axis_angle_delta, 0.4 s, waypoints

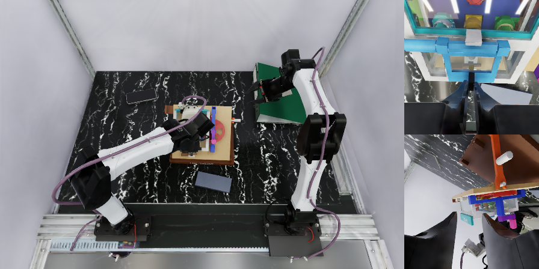R 437 -165 210, 20 58 -79, -85 -30 -44, 34. L 263 62 148, 57 -1 -82, 1 -100 2, 8. Camera -178 10 968, 51 1 -86, 0 -100 -1

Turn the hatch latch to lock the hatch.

right rotation: -0.06 0.77 -0.64 0.1; gripper: 3.4
left position: -0.2 0.1 0.1; rotation: 0.82 -0.55 -0.14 0.3; gripper: 0.7
